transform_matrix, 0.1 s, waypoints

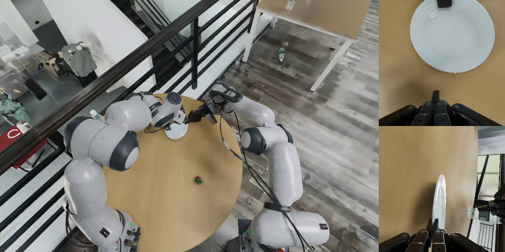R 616 57 64, -38 80 -46, -19 42 89, 5. L 559 187 118, 19 26 -95, -88 -38 -28, 0. Camera -107 -12 1194, 52 4 -85, 6 -100 -1
right matrix: -0.905 -0.192 -0.381 0.616 -0.426 0.416 0.803 0.057 0.004 0.889 -0.458 0.064; gripper: 0.005
left matrix: 0.433 -0.882 0.186 0.559 -0.888 -0.382 0.258 0.187 -0.156 -0.276 -0.948 0.118; gripper: 0.000

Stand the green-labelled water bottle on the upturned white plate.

right matrix: -0.905 -0.186 -0.383 0.617 -0.426 0.408 0.808 0.058 0.006 0.894 -0.448 0.068; gripper: 0.000
left matrix: 0.432 -0.885 0.175 0.559 -0.887 -0.383 0.257 0.188 -0.160 -0.266 -0.951 0.122
